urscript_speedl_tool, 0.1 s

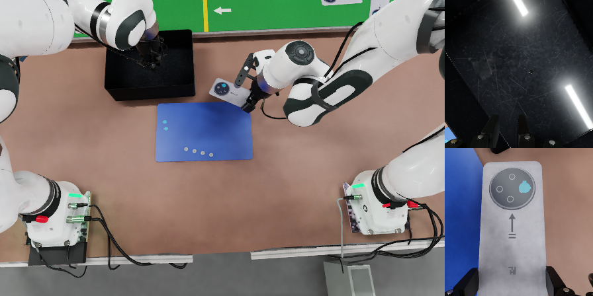R 93 950 488, -28 95 14, 42 -1 91, 74. L -236 908 598, -4 100 -1, 47 3 88, 23. Camera 1029, 0 95 31, 100 0 0

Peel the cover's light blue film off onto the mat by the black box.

speedl(in_tool([0.011, -0.108, 0.049, 0.21, -0.02, -0.59]), a=5) # right
rq_move(84) # right
speedl(in_tool([-0.112, -0.034, -0.005, 0.01, -0.03, -0.36]), a=5) # left
rq_move(190) # left
